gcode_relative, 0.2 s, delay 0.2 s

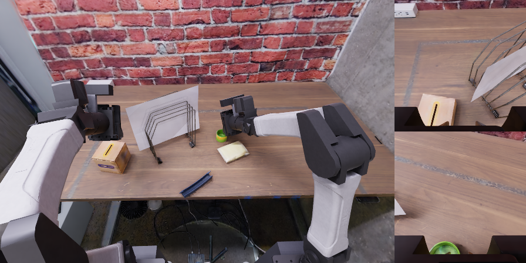R 494 -83 44, 74 29 -61, 36 -93 0, 25. L 338 315 197, 75 -2 -66, -3 -100 0, 39. Camera -73 53 630, 70 -1 -72, -2 -100 -1

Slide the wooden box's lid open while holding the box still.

T1 G91 G1 X-0.4 Y0.2 Z10.0 A0.0 B0.0 C0.0 S24.3
T2 G91 G1 X8.8 Y15.8 Z-14.1 A0.0 B0.3 C-0.9 S17.7
